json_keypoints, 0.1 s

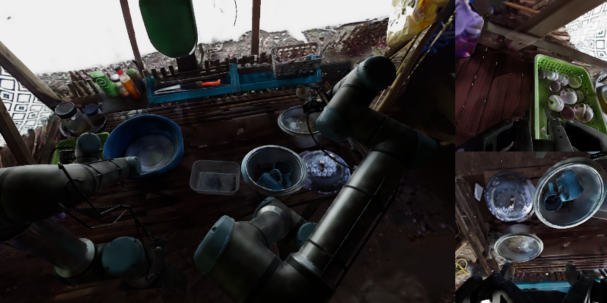R 372 -365 414, 46 0 -89, -1 100 0, 88. L 432 610 83, 22 54 -81, 92 15 35, 24. Camera -175 -25 1037, 55 -2 -83, -6 -100 -2
{"right": {"points": [317.3, -365.2, 520.4, 372.9, -418.4, 413.7, 371.5, -310.8, 413.6]}, "left": {"points": [404.8, 544.9, 180.7, 452.2, 612.8, 91.1, 411.2, 606.4, 75.5]}}

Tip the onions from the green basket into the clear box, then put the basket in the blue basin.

{"left": {"points": [405.0, 545.1, 178.1, 452.4, 613.2, 88.7, 411.6, 606.9, 73.2]}}
